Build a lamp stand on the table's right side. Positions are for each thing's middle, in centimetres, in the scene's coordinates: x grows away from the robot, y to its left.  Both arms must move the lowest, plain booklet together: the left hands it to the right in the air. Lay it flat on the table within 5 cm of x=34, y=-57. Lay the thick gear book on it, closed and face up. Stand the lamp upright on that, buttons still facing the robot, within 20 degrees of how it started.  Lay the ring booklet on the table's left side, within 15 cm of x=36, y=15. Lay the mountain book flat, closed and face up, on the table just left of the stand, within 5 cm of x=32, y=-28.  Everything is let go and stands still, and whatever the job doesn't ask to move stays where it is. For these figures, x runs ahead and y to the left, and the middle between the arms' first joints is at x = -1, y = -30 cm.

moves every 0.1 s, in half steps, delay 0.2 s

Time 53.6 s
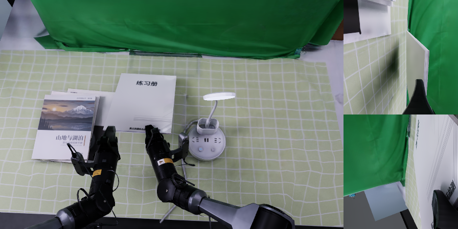C567 R481705323463540584500590457005 L450693317503538593504407538042

R520340499524494502496 L440510524476540550492
R522344498524494502496 L448514532473542546488
R526348498524492500496 L449516538473544544492
R538354497522492500496 L445528538471546540489
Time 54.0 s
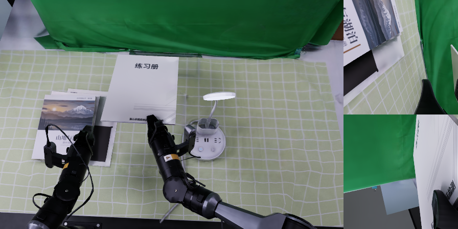C567 R485682324462529588499595469005 L434693320505549587530416546028

R544358497520492503496 L440538536469548538492
R566374499518494503496 L432540535468550534490
R582386500516494505496 L424540534470550532493
R604414502510498505496 L414542532472552530488
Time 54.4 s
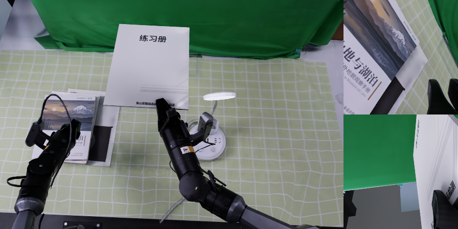C567 R493657326461516591498598482005 L423699327510565575559436548014

R616442502504500506496 L408544531474552528491
R625476503498502506496 L402544529476554526500
R627498503494502506496 L400546527478554526500
R625514503491502509496 L398548526478556526500
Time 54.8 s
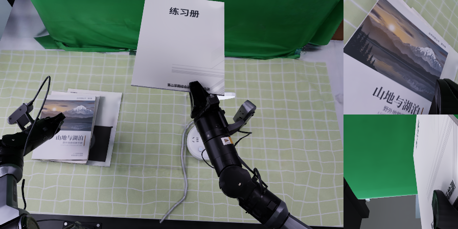C567 R514640328465507593492599489005 L407706333514579560582457537000

R622522501491502511496 L395548524478556524500
R622528497489502511496 L395548524478554524500
R618532495489502513496 L393548522478554524500
R618536489487502511496 L433550511485536515500
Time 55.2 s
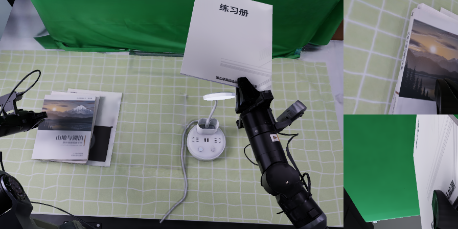C567 R541641330474508596486598488005 L388715338516588545596475514000

R615540484487504513496 L472550500492520505500
R610550474485502511496 L500550496496506496500
R606558468483500511496 L506550500
R589578459477496510496 L506536502
